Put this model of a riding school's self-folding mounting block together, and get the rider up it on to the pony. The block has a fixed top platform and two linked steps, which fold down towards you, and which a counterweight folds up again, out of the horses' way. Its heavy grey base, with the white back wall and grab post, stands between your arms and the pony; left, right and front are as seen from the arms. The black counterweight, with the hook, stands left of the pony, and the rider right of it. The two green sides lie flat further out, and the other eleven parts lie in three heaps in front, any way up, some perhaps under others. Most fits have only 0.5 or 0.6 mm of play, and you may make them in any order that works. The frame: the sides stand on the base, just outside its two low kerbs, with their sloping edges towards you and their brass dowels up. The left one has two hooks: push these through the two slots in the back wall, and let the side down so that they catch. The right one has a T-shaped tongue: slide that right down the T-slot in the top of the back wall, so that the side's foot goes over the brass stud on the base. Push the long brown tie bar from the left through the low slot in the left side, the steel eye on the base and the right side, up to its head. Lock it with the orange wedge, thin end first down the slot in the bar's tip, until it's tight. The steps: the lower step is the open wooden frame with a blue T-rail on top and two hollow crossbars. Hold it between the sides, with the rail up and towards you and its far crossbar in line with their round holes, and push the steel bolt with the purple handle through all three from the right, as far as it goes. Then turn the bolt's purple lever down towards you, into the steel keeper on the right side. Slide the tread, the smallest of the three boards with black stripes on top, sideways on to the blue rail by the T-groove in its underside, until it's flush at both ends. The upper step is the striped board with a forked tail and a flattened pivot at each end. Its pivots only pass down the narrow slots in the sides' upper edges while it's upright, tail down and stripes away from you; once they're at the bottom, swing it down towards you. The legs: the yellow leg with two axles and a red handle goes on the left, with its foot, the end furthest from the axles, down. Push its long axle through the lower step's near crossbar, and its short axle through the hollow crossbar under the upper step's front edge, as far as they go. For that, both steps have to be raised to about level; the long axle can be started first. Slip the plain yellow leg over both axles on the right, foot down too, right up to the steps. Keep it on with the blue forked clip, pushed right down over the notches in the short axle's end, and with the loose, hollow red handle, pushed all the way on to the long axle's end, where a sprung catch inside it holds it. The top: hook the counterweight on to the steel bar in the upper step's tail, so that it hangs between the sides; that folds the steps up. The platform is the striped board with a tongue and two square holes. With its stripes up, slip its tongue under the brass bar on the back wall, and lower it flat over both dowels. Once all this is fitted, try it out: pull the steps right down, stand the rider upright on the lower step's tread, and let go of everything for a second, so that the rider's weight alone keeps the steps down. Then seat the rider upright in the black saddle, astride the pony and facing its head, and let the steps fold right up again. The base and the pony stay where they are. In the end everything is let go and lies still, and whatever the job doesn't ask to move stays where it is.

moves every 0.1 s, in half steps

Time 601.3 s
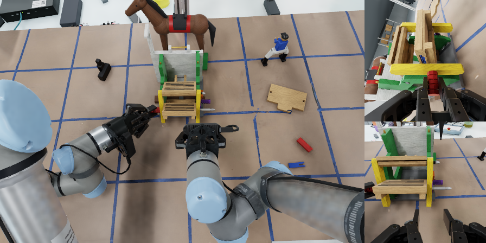C565 R508666322499566576600501501042 L473674342573530562499590457020

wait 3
R507502501498502501500
R529506507493510504500
R562514516487524510500
R604524522477542516500
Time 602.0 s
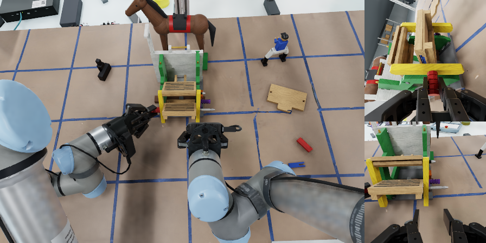C565 R511667322501567574600503497042 L473674342573530562499590457020

R645532521469560522500
R683540514462578526500
R712546497458594531500
R732550475455608535500
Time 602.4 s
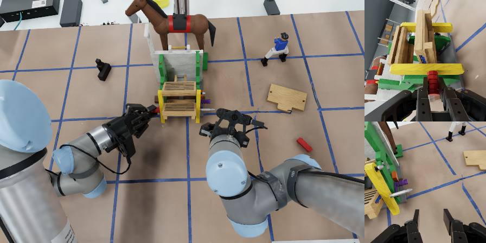C565 R531671324513578561594510467042 L473674342573530562499590457020

R740550449455618535500
R737548423455626535500
R722542400459628533500
R699536385461626529500
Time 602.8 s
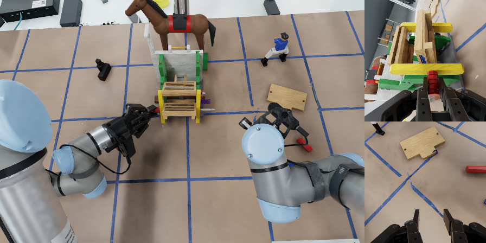C565 R559677317526590535564511424042 L473674342573530562499590457020

R671530376465618527500
R639524380469606522500
R606518392475588516500
R573512417482566513500
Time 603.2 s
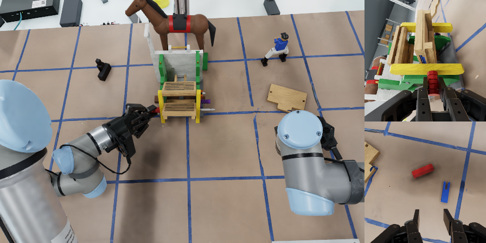C565 R577680303527596510523504403042 L473674342573530562499590457020

R545508445488544507500
R525504467493526504500
R512502484497514502500
R505502493498506501500
